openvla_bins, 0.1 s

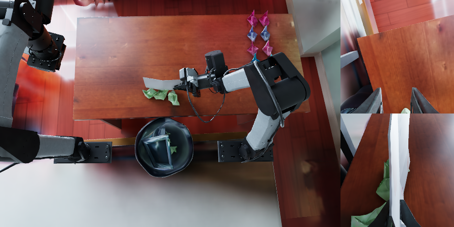R 26 -107 824, -92 14 38, -7 -98 19, 8. L -344 -153 612, -24 15 96, 17 -97 19, 29. Camera 867, 3 -18 -98

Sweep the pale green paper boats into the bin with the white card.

138 127 129 127 130 136 0 128 128 128 128 128 128 77
